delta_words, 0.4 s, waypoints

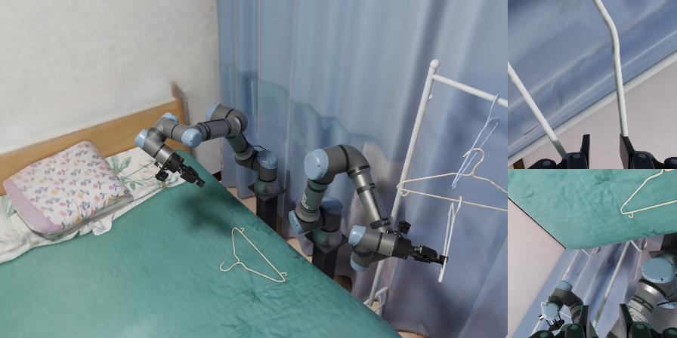R -221 1120 1456, 79 55 -29, 5 41 91, 30. L 658 1146 1054, 92 2 -38, -19 -84 -51, 30. Camera 1598, 0 58 81, 100 0 0

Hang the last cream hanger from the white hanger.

R right 0 tipaway 0 close 1 L left 54 down 2 away 19 tipaway 1 cw 1 close 1
